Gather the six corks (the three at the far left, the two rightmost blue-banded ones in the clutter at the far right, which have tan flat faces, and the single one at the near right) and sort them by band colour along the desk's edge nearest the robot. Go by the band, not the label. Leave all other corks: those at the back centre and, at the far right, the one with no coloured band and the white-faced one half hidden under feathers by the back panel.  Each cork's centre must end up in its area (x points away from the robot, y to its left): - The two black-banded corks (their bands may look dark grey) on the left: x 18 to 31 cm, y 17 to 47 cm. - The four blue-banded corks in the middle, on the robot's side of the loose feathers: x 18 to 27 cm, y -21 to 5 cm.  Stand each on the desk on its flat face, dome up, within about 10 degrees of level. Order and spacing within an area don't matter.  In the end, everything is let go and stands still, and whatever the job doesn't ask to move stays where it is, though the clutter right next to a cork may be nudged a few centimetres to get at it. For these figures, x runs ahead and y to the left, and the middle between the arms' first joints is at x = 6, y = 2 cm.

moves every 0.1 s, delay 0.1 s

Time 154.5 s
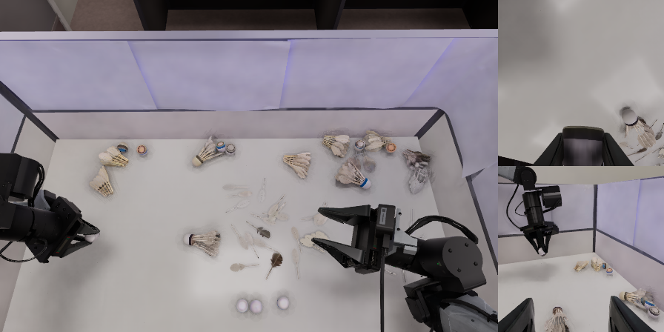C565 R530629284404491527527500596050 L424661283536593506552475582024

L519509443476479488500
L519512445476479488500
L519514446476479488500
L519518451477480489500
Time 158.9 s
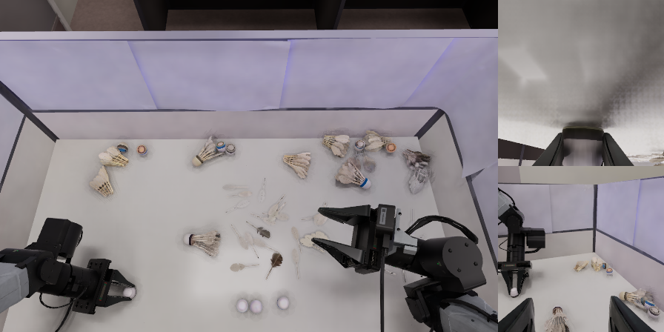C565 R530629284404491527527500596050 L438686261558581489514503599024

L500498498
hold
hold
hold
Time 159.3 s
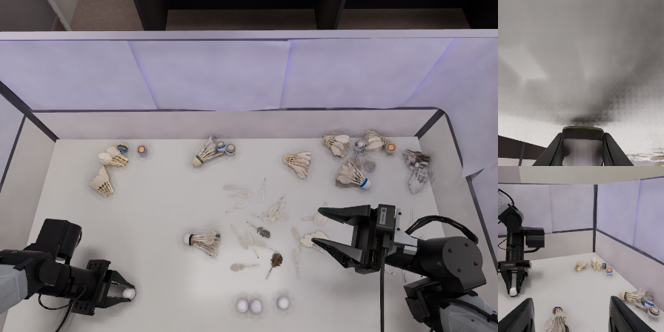C565 R530629284404491527527500596050 L438686260558581489514503599024

hold
L499500500500500500519
L499500500500500500519
L500500500500500500512
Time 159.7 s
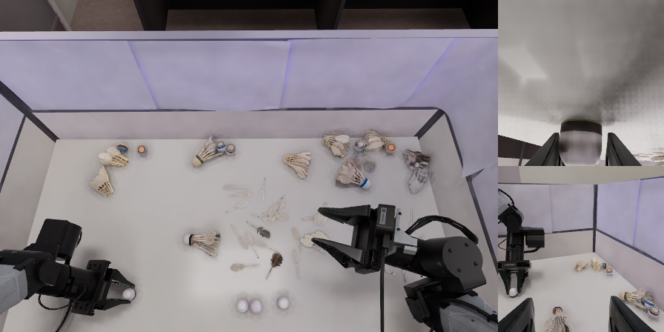C565 R530629284404491527527500596050 L438686260558581489514503599042

hold
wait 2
L497495500
L495490500
L489476499
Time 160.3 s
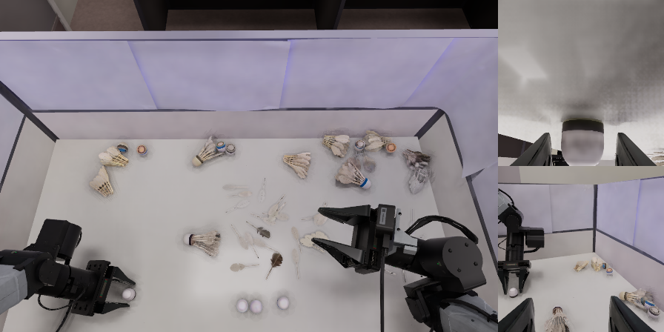C565 R530629284404491527527500596050 L437685259558580488514504599042

L485464499
L482455502502502501500
L482453500502504502500
L486459505504508506508
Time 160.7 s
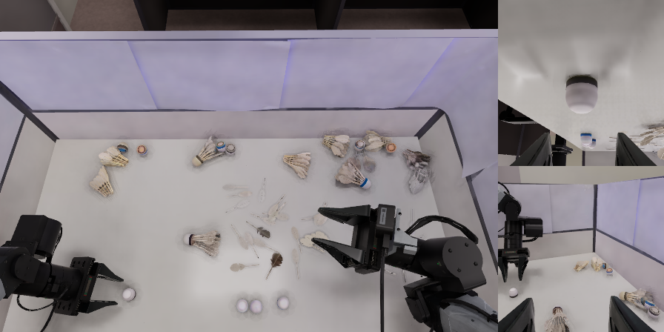C565 R530629284404491527527500596050 L433672261559580493512501599042

L489466511506511510508
L492474521510514515500
L494480529513515517500
L495487534514515519500
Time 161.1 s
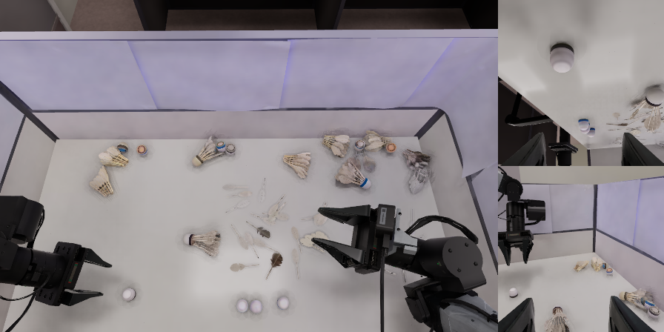C565 R530629284404491527527500596050 L432661267551586495522492597050

L494492538515515520500
L493497541516515521500
L493498544517515521500
L492501547519515521500
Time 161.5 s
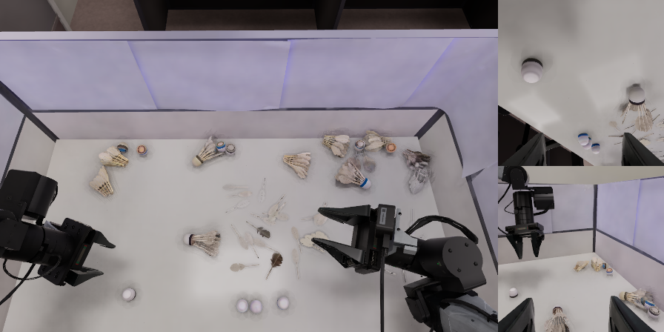C565 R530629284404491527527500596050 L433658277536593500538486592050

L493501551521515521500
L493501553522515520500
L494499556523516520500
L494498558524516520500
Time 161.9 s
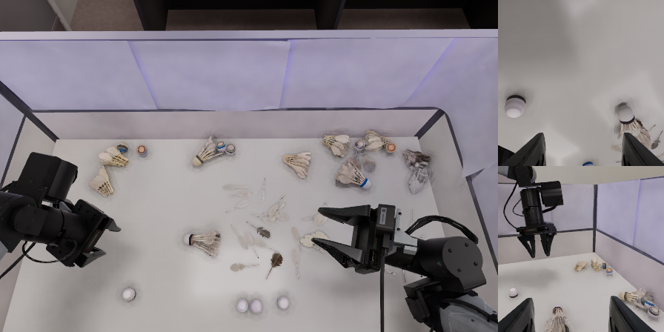C565 R530629284404491527527500596050 L433659286522597509553481583050

L495497559524516521500
L496497560524516521500
L496496561525516521500
L496495562525516521500
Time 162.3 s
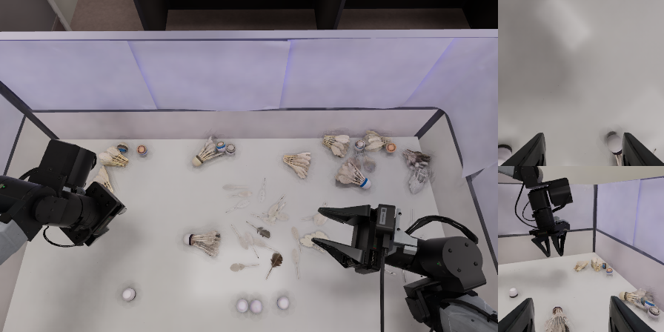C565 R530629284404491527527500596050 L433661298509597522569478569050

L496493562526516521500
L498491564526516520500
L498491564526516520500
L499493565527515520500
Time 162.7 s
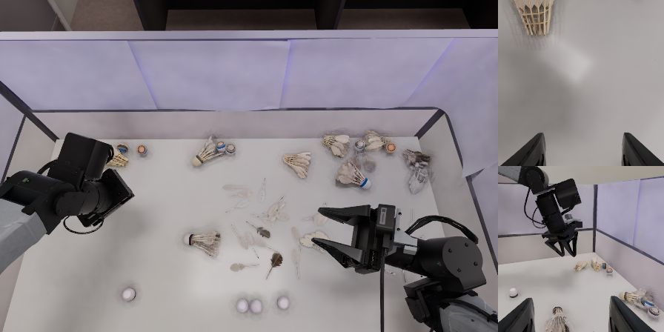C565 R530629284404491527527500596050 L432662311498592539583480552050

L500494565527515521500
L500499564527515520500
L499504558524513519500
L498505548521510516500
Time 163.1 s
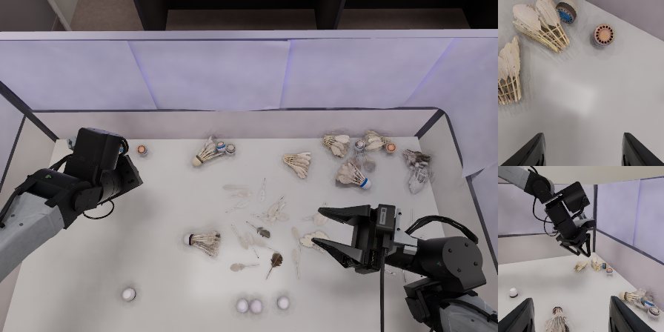C565 R530629284404491527527500596050 L433666324492583555592486535050

L498503542518508513500
L498500538516506511500
L498500535515504509500
L497501530513502508500
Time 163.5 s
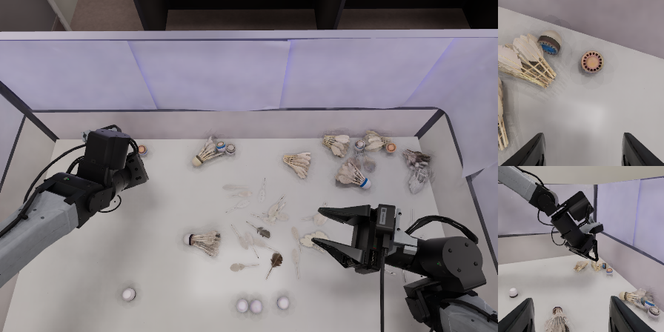C565 R530629284404491527527500596050 L433668330491578562595489528050

L496501526511501507500
L496499524510501506500
L495499523509500505500
L495501521508500505500
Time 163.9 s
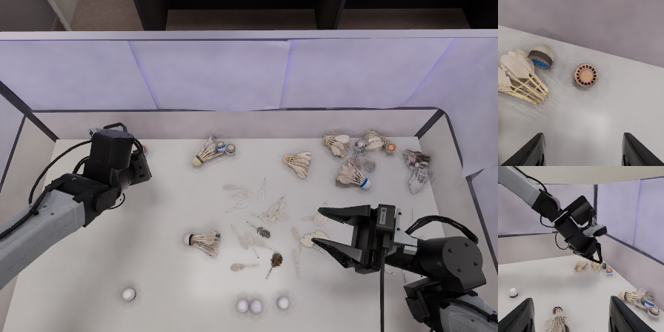C565 R530629284404491527527500596050 L434670333491576565597491524050

L496503521508499505500
L495501520508499504500
L495498518508498504500
L495496517507498504500
